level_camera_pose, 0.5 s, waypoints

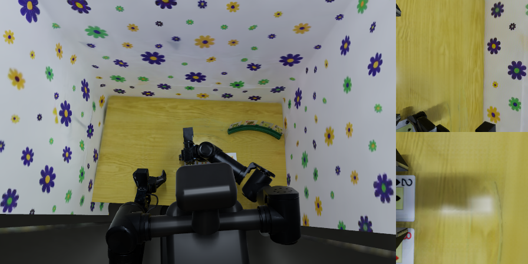R -52 1378 288, 0 100 7, 100 0 6, 72. L -226 1246 210, 6 60 79, 100 -2 -6, 107. Camera 1395, -1 95 30, 100 1 0
R487845322500600507600500506072 L444811302506560579600498494107

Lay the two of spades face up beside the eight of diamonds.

R491829319502600508600498506071
